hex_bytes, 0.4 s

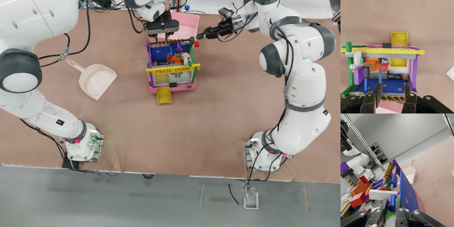R 173 825 737, -95 18 -27, -14 49 86, 14. L -37 665 580, 0 100 0, -99 0 -17, 36. Camera 1090, 1 95 32, 100 -1 0

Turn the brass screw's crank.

8947A37E97FC7EC808FE9800800800800800800925
